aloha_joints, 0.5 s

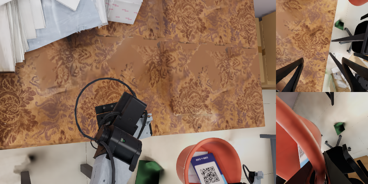R joints -94 122 91 -70 -12 -53, 12 -526 38, 23 17 -96, -63 -72 -28, 17. L joints -31 93 75 -59 15 47, 267 -47 137, 5 -34 -94, -99 -16 1, 98. Camera 299 195 856, 9 -41 -91, -5 -91 41
[-0.549, 1.629, 1.315, -1.028, 0.267, 0.824, 0.99, -1.639, 2.125, 1.584, -1.221, -0.217, -0.933, 0.17]

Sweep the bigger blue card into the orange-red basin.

[-0.549, 1.629, 1.315, -1.028, 0.267, 0.824, 1.00, -1.616, 1.958, 1.644, -1.443, -0.246, -0.704, 0.00]
